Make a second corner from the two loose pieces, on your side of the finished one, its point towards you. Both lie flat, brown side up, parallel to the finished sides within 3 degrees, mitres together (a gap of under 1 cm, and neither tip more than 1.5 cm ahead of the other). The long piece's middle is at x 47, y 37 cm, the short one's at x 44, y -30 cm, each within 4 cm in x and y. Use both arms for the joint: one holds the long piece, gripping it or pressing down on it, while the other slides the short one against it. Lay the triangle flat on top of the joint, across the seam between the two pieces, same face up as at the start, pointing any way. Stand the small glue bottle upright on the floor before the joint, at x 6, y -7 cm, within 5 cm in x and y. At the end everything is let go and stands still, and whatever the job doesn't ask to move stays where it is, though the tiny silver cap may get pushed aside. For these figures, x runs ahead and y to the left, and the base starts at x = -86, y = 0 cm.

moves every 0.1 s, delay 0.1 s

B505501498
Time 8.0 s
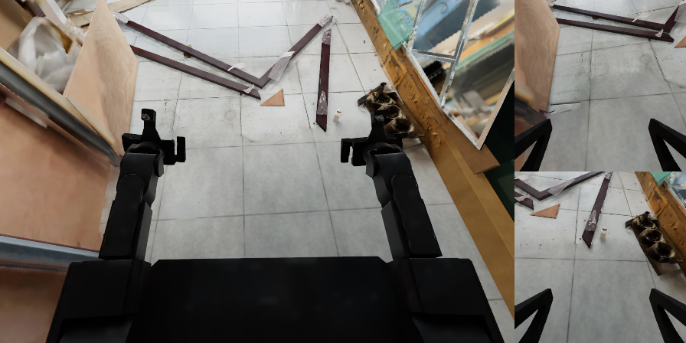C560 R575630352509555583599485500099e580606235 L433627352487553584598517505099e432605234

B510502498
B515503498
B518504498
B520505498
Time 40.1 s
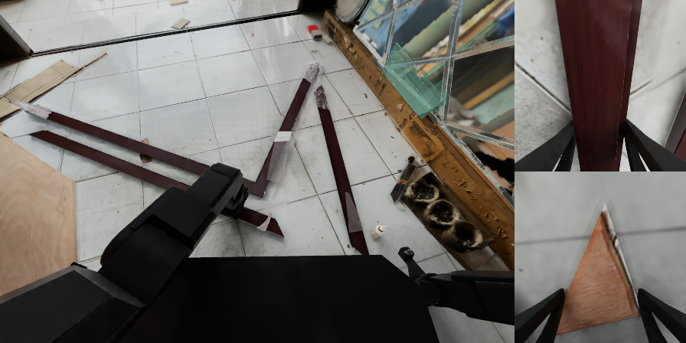C560 R604685254500600500598500518074e627564253 L481683316501600499539501592047e447595267

L498501501
L498501500
L498501499
L499502499
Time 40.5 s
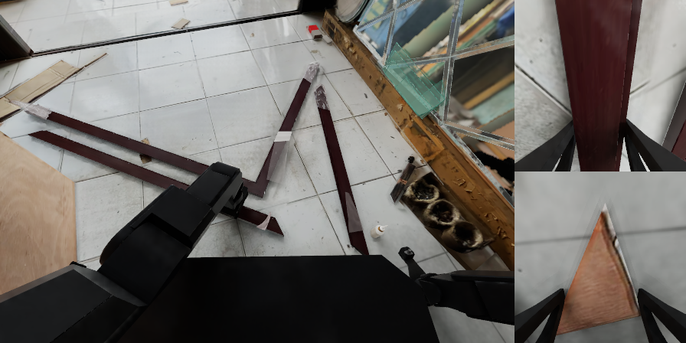C560 R604685254500600500598500518074e627564253 L480683317501600499538500592047e447595268

hold
hold
hold
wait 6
R500501501500499500514
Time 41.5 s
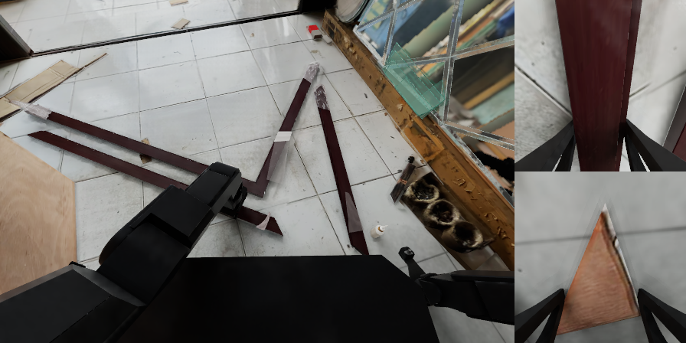C560 R604685254500600500598500518074e627564253 L480683317501600499538501592047e446595268

R500501501500499500512 L501502500
R500501501501500500525 L501502501
R499501501500500500516 L500503500
R499496500500500500509 L499504499
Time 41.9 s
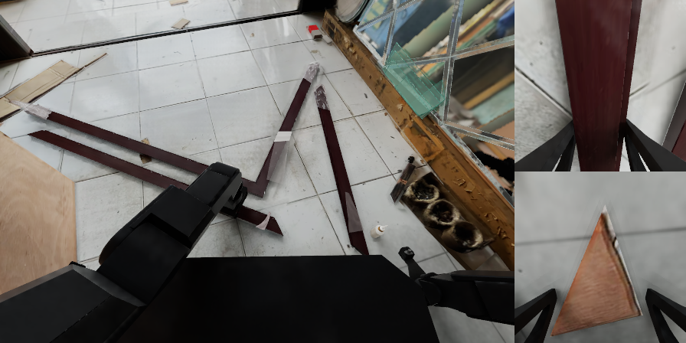C560 R604685255500600500598500518095e628564253 L480683317501600500538500592047e446595268

R499490501 L499505500500500501490
R498481502 L499505500
R500473506 L498504499
R498467524503501500496 L499503500
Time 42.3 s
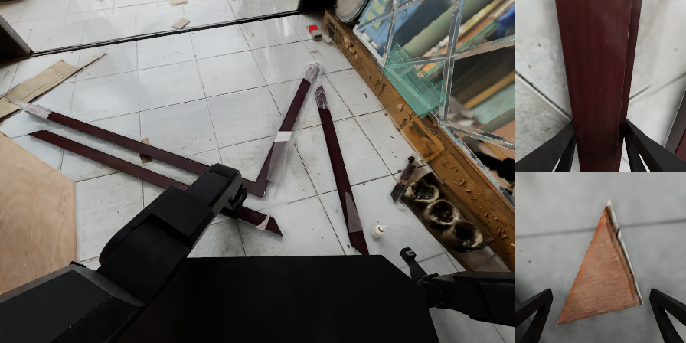C560 R604681254500600499598500517099e629561253 L480684317501600500539500592047e446595268

R491464537504501501500 L499503500
R484462553507501503491 L499502500
R482461565509502503494
R481465568509503502493
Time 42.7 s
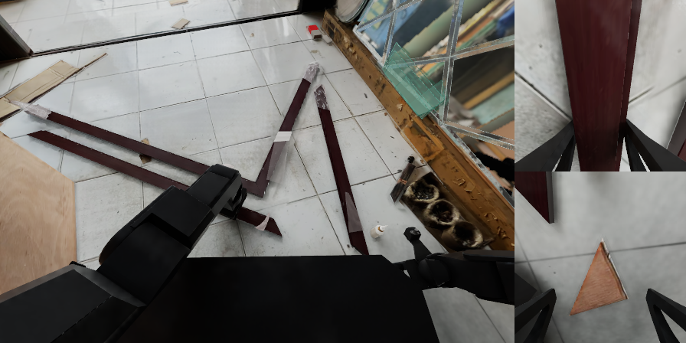C560 R601668267500600503599499515090e633553255 L479684317500600500538500592047e447595268

R477470568508503502500 L501501502
R470480567508504502500 L501501502
R460488569509504503500
R458497565509503503500
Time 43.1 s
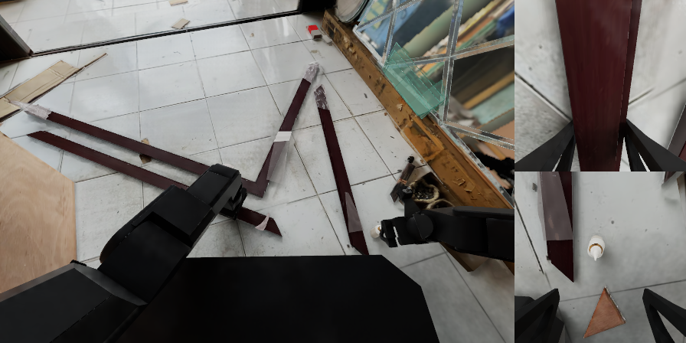C560 R593659292500599513600498510085e631550262 L479684317500600499538501592047e447594268

R468502562508504501500
R480510550506504500500
R485515542506504500500
R494525526503504499500
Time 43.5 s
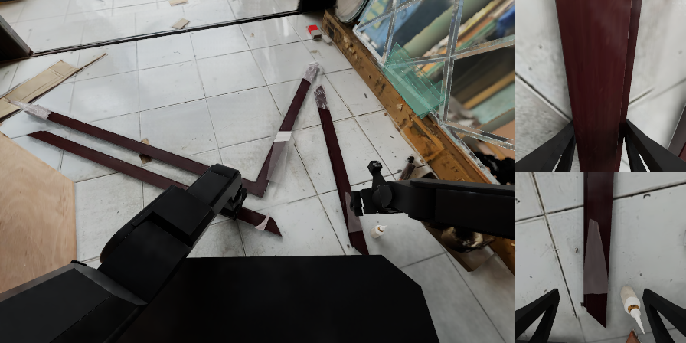C560 R579660312498598522600501507085e621557272 L479684317500600499538501592047e447594268

R499531515501503499500
R504533505
R507535497
R507526496
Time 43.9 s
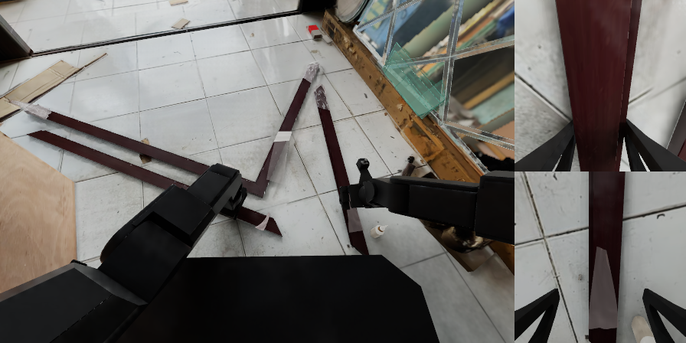C560 R577670319498597525600501505085e613564275 L479684317500600500538500592047e447594268

R505518498
R503509500
R502506499
R501504498
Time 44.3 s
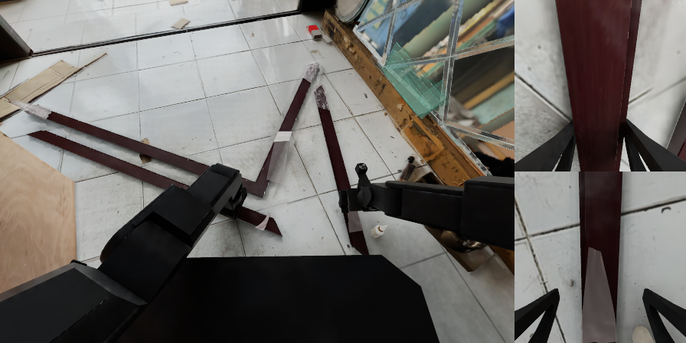C560 R578675319499597524600500504085e610567275 L479684317500600500538500592047e447594268

R500504498
R499504498
R499503498
R499502499
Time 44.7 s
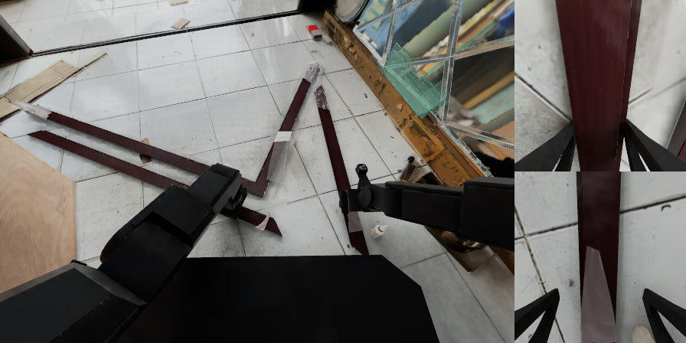C560 R578676318499597524600500504085e610567275 L479684317500600500538500592047e447594268

hold
hold
R500507500
R500512500
R499519499
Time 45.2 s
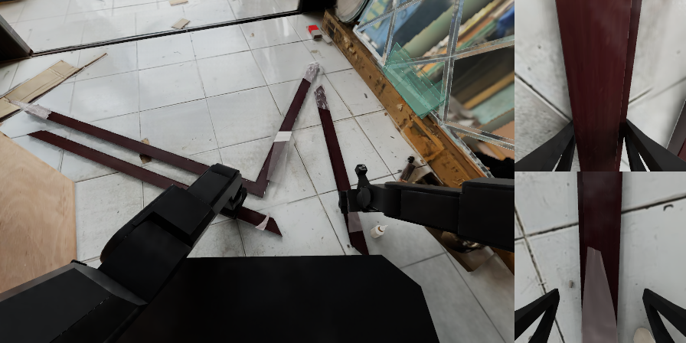C560 R578677319499597524600500504085e609568275 L479684317500600500538500592047e447594268

R499522499500500499500
R502518500
R503512500
R505505501501501498493
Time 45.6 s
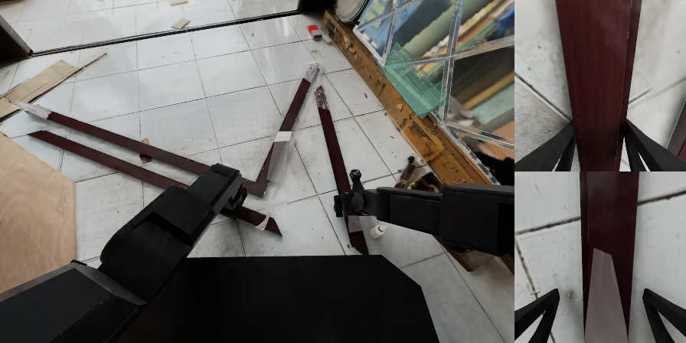C560 R576683318499597524600500504085e605572276 L479684317500600500538500592047e447594268

R504502501500501498493
R500502499500500500460
R499501500500499500460
R501502499499499500467
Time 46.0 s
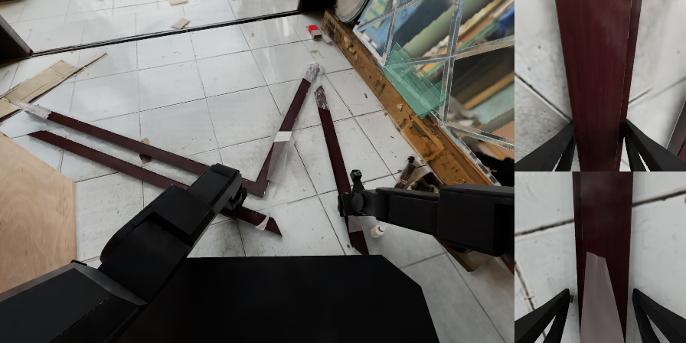C560 R577684319500597525600499503055e604573276 L479684317500600500538500592047e447594268

R501502499500499499484
R501501499500500499484
R500501499500500500484
R500498500
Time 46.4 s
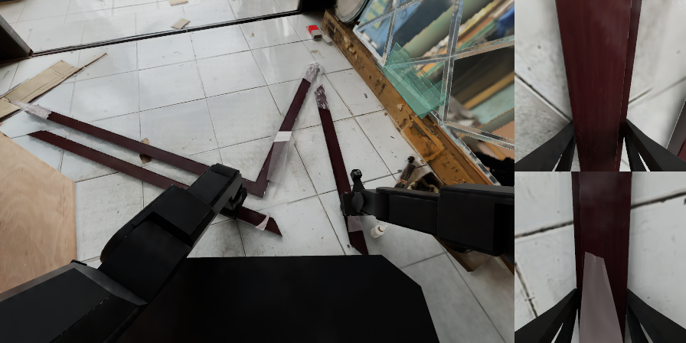C560 R577684319500597525600499503047e604573276 L479684317500600500538500592047e447594268

R500496499499499500490
R496492502498501500490
R490489506498503500490
R480490514499506501490
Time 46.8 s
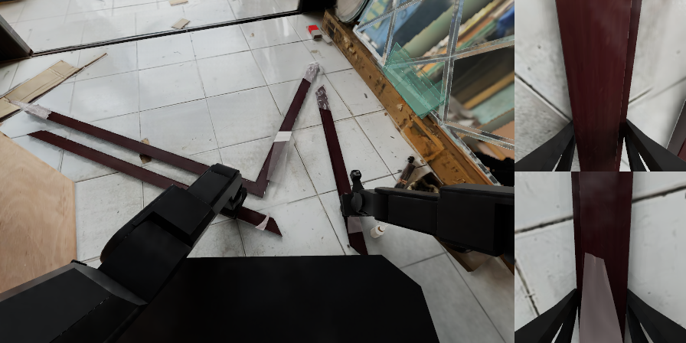C560 R577683318502597523600498501047e603573276 L479684317500600500538500592047e447594268

R470492521501508502490
R455493528502508503490
R453494530502509502490
R456493532502510501490
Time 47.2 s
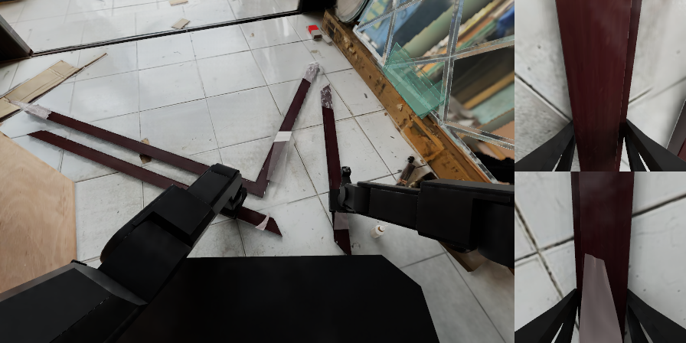C560 R566683321504598520599498490047e596576279 L479684317500600500538500592047e447594268

R458494531502511501490
R460495530503511501490
R461496529503511500490
R465496528503510500490
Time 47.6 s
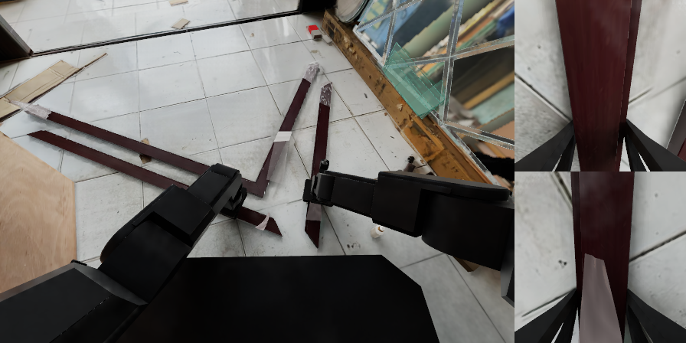C560 R548683328506598520597499476047e580579284 L479684317500600500538500592047e447594268

R467494530503510500490
R476494527502509499490
R482495525502508499490
R491495522503505499490
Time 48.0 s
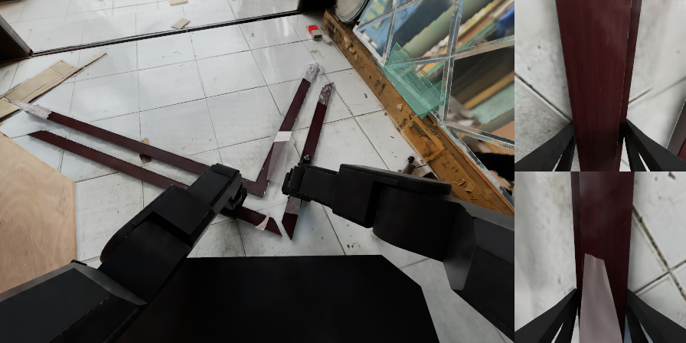C560 R534684333508598519594499466047e563581287 L479684317500600500538500592047e447594268

R498495518503504499490
R503495514502503499490
R505495513
R505495512
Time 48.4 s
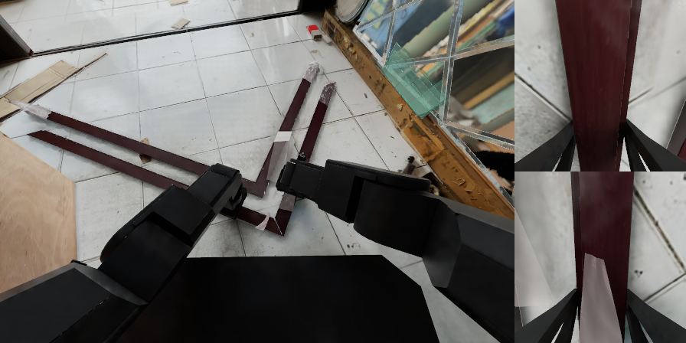C560 R531684336510598520593499462047e556580288 L479684317500600500538500592047e447594268

R504495510
R504495510
R504495510
R504495510
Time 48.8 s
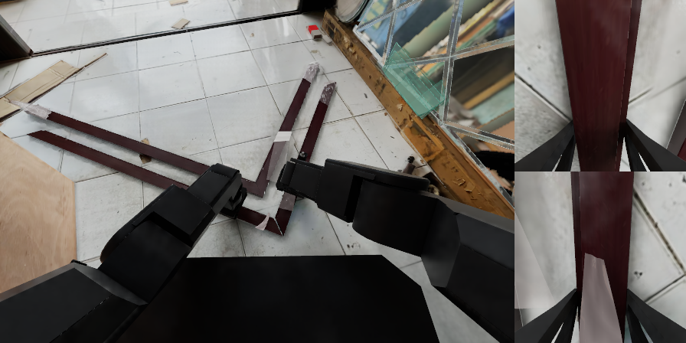C560 R531684336510598520592498462047e556580288 L479684317500600500538500592047e447594268

R502495509
R501497506
R501499502
hold
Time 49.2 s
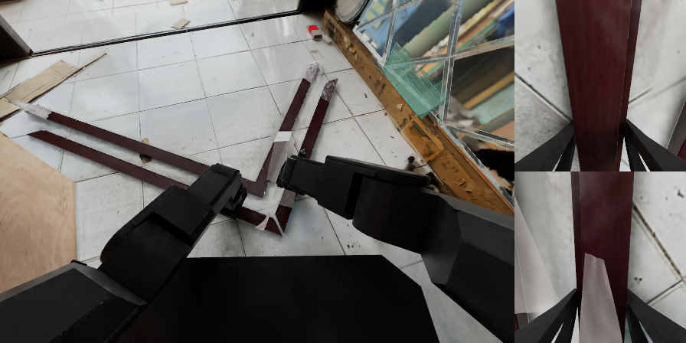C560 R531682339510597521592499461047e556579289 L479684317500600500538500592047e447594268

hold
hold
hold
R497501500
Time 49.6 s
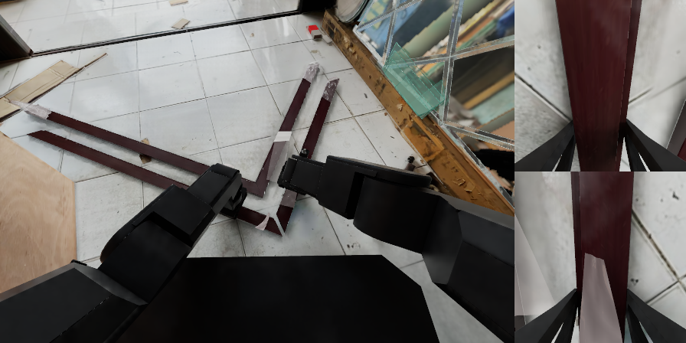C560 R532682339510597521592498461047e556579289 L479684317500600500538500592047e447594268

R498501500
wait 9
R498502497
R498503495501499500490
R496504492
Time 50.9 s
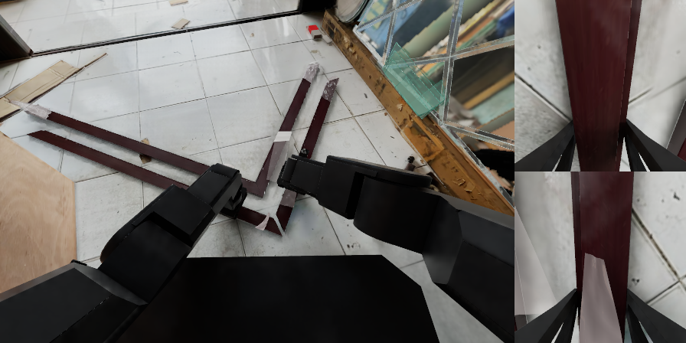C560 R531682339510597522592499461047e556579289 L479684317500600500538500592047e447594268

R498507488
R500509486
R500509486
R500508488
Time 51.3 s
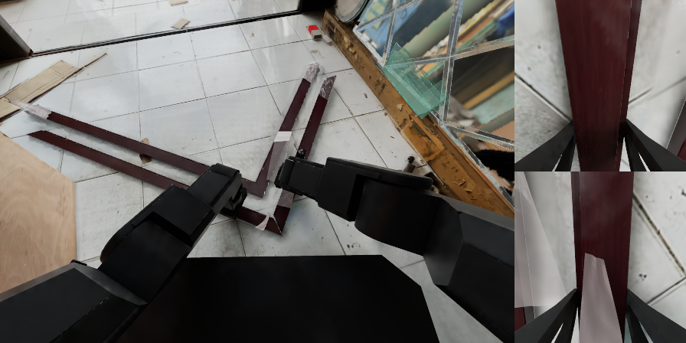C560 R529682338510597523593500462047e557580288 L479684317500600500538500592047e447594268

R500506490
R501506492
R500506493
R501506493
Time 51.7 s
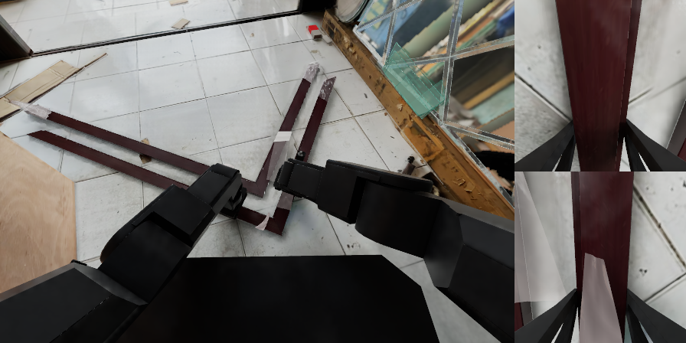C560 R529682337510597523593500462047e557580288 L479684317500600500538500592047e447594268

R501506493
R501506493
R501506493
R501506493
R501505494
R500504495
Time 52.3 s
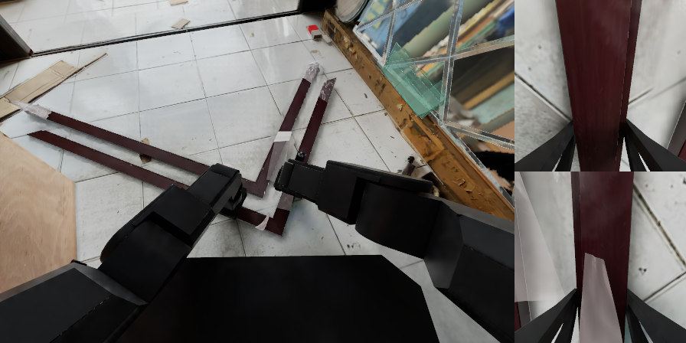C560 R529682336510597523592499462046e557580287 L479684317500600499538501592047e447594268

R501504495
R500504496
R500504496
R500503496
R500503497
R500503497
R500503497500499500514
R500503498500499500512
R500502498500499500528
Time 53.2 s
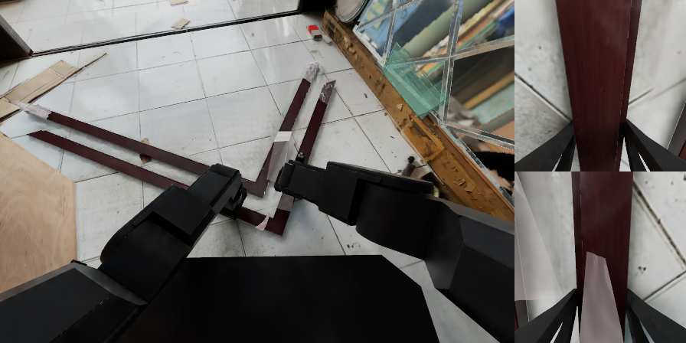C560 R529684335510597522593499462052e557581287 L479684317500600500538500592047e447594268

R501497506501500499519
R501495510502500499510
R501496508
R500496508
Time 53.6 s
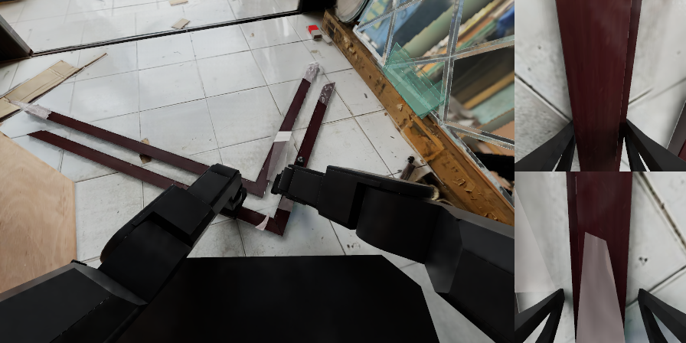C560 R529685333510597521593499462075e557582286 L479684317500600500538500592047e447594268

R500497507
R500491504 L500501500500500500514
R501485501 L500501499500500500512
R498474502 L500501500500500500528
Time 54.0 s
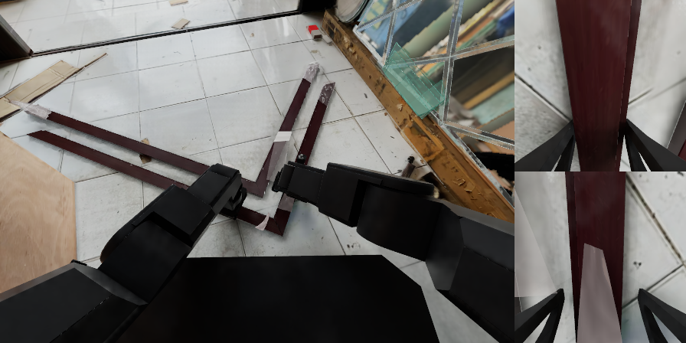C560 R530682334512597522592497461075e559581287 L479684317500600500538500592052e447594268

R500466503 L501501500500500500519
R509468501500496504507 L500493500500500500511
R517473497499494505507 L501485500
R541484491498493502514 L501473503
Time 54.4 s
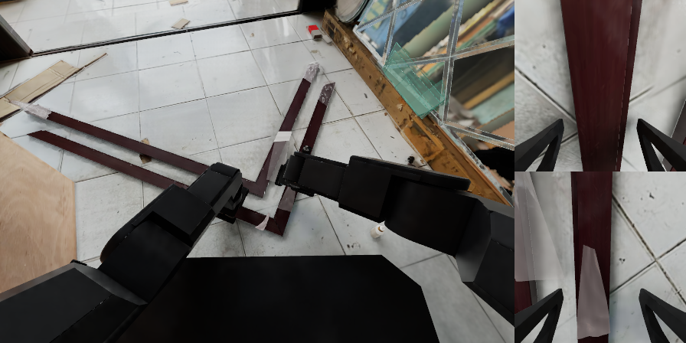C560 R533671334510597522593499463079e572578287 L480682317499600499539501592075e446594268

R555494486497491501511 L498468499
R562493479496490501512 L486470502502501500500
R562488476496490500507 L480472506503502501500
R554478473497489501500 L468476511503504503500
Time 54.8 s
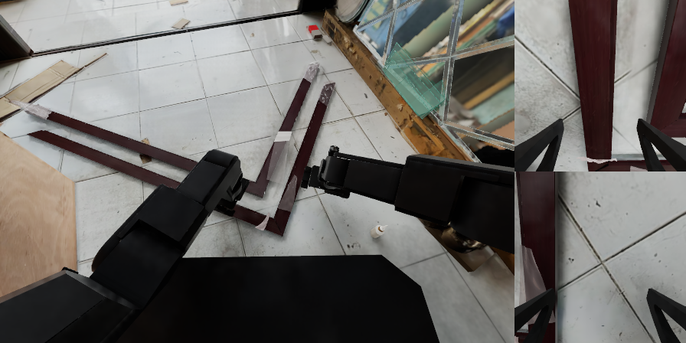C560 R556667328506598517596499473095e594571284 L479669318499600500540501592075e442595266

R547474468497489501500 L461479514503506503500
R541478458497489501500 L451480517504508506500
R538485450496489501500 L449479520505509506500
R533494441495489501500 L451480518504509506500
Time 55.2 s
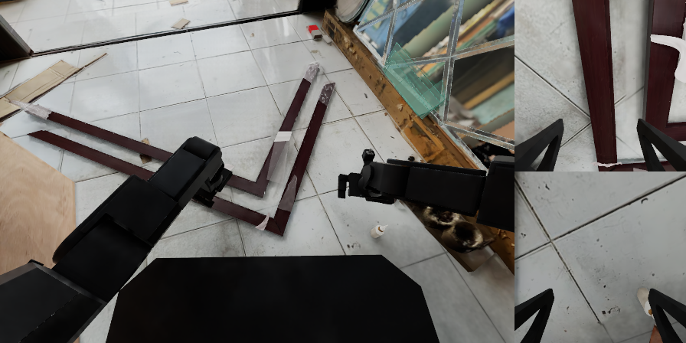C560 R576658317503599514599499486097e616559276 L464661323494600503548500588075e429590269

R533500435494489501500 L450482516503509506500
R531507427493489500500 L455483515503508505500
R533509426493491499500 L457484513503507506500
R527512428493491500500 L472490507502505504500
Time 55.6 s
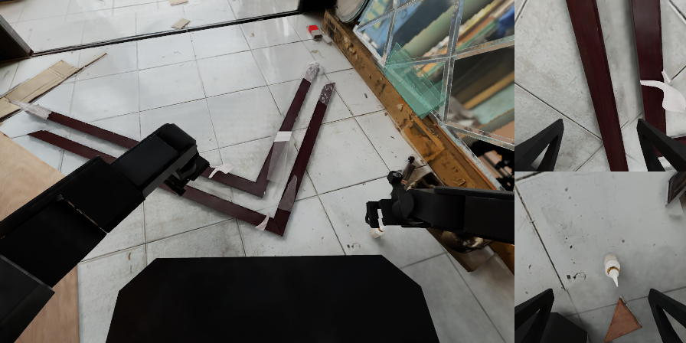C560 R591656296501600510600499500097e629551264 L446654330488599508558500582075e415579274

R525516428494491500500 L481494503501503503500
R520522428494493500500 L492499500
R518525428494493499500 L494500500
R514528440495494499500 L495500499
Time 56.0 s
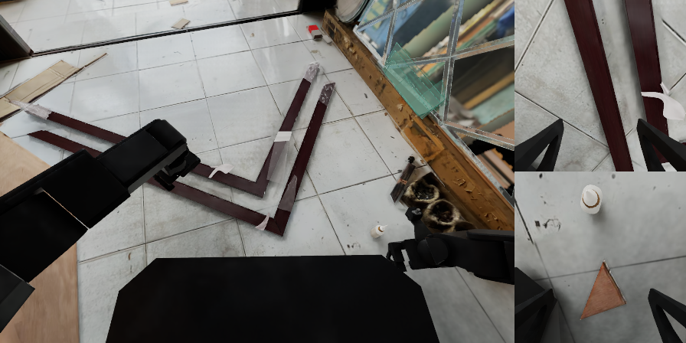C560 R599662272500600506599500512097e635549255 L441651331486599510561500579075e411575275

R515530451495496498500 L495501499
R515534470496498497500 L495501499
R506537481497498499500 L496501499
R501535490 L497501499
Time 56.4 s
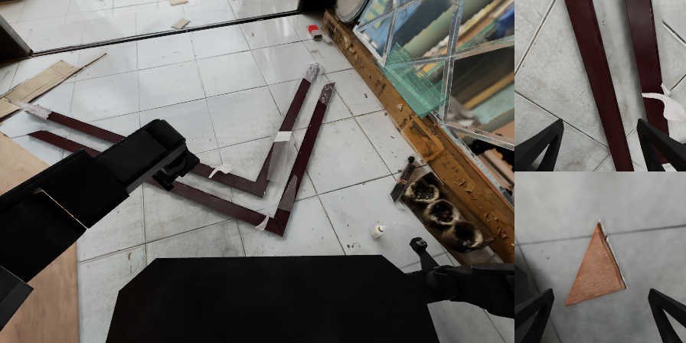C560 R604672258500600502599500517097e633554252 L440651331486598510561501579075e411575275

R504531490
R507522490498500497500
R505516490
R501510491
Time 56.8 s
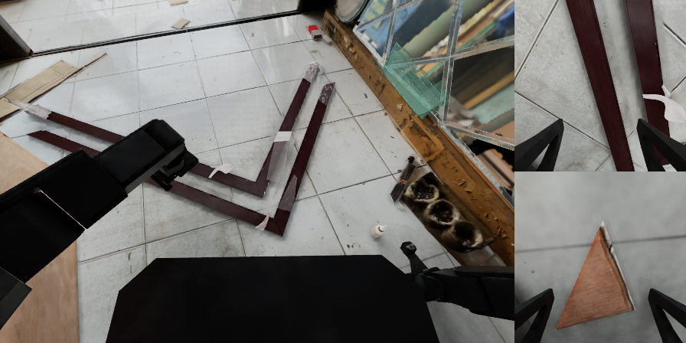C560 R604681258501600502598499518097e629561253 L440651331485598510561501579075e410574275

R501507490
R500505490
R499505490
R500505490
R499505490
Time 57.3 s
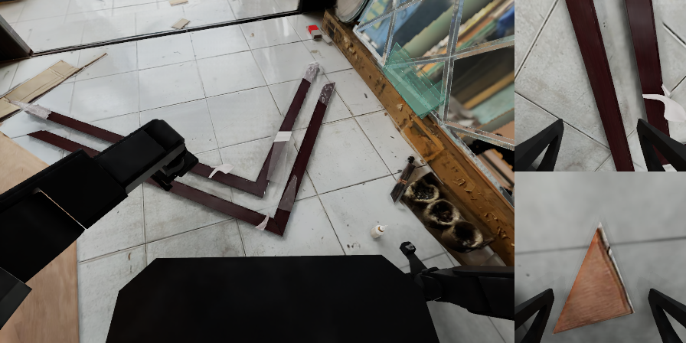C560 R604682257501600502598498518097e629562254 L440651331486598510561501579075e410574275

R499504492
R499503496
R500502498
R500502499
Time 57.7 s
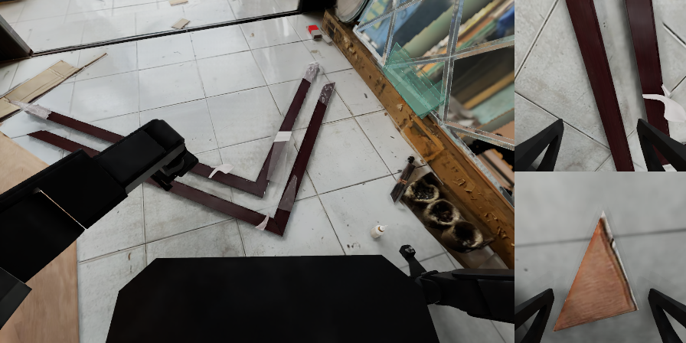C560 R604683255501600501598499518097e628563253 L440651331486598510561501579075e410574275

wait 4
R500503498500501501500
R500504497
R501505497
R500505501501501500500
R499505502
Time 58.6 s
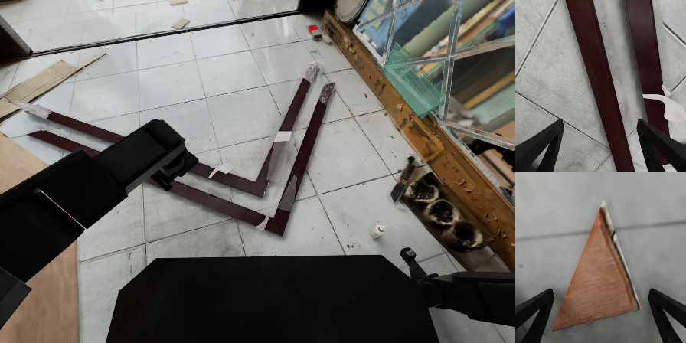C560 R604684254501600500598499517097e628563253 L440651331486598510561501579075e410574275

R499504502
R500503503
R500501503
R500501503
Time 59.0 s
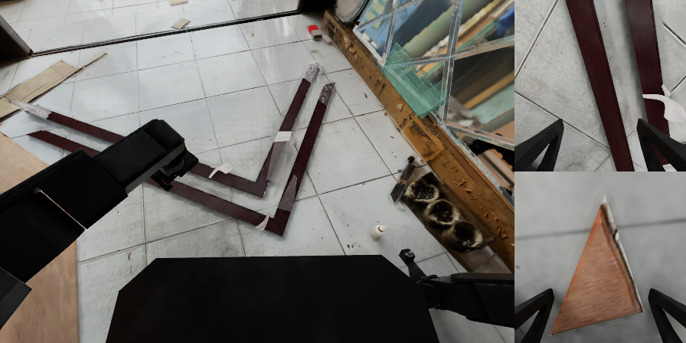C560 R604685253501600500599499517097e627564253 L440651331486598510561501579075e410574275

R500501504
R500501503
R500501503
R500501503
R500501503
R500501504500501500496
R500501503
R500501504501500500483
R501501504501500500485
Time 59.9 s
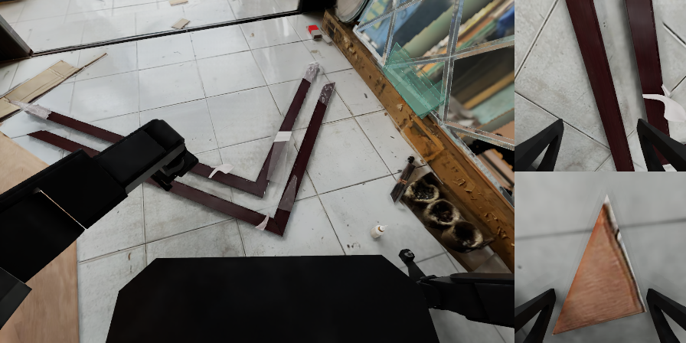C560 R604685253500600500599500517090e627564253 L440651331486598510561501579075e410574275

R501500503500500500460
R499499505501500500466
R500499505501500500468
R499499504501500500468
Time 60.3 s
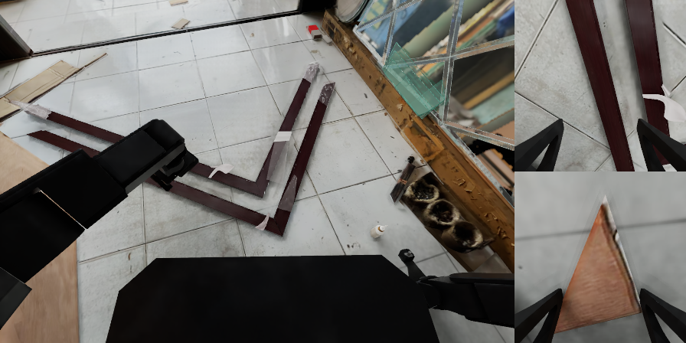C560 R604685253500600500599500517078e627564253 L440651331486598510561501579075e410574275

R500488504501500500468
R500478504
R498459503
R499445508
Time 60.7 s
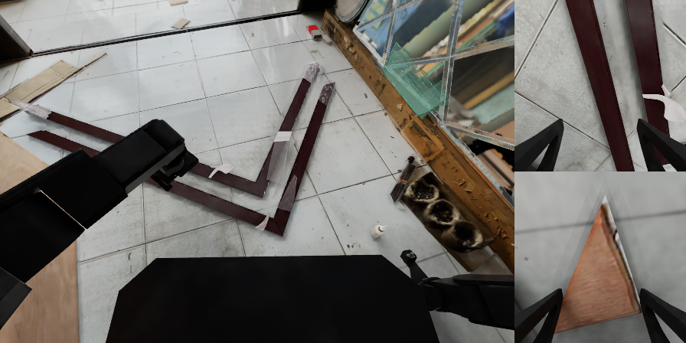C560 R604681252502600499599498516078e630561252 L440651331486598510561501579075e410574275

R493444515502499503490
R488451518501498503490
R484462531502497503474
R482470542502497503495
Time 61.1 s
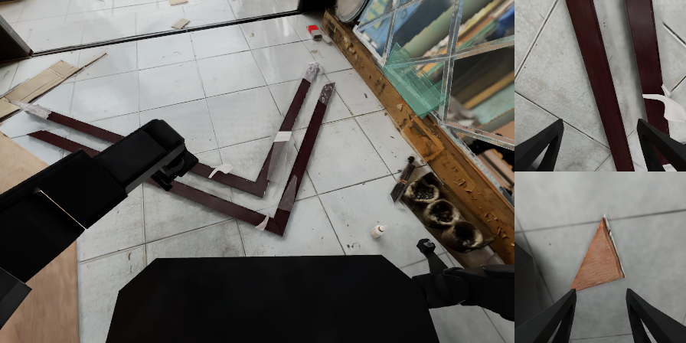C560 R604663256502600498599498516046e637548251 L440651331486598510561501579075e410574275

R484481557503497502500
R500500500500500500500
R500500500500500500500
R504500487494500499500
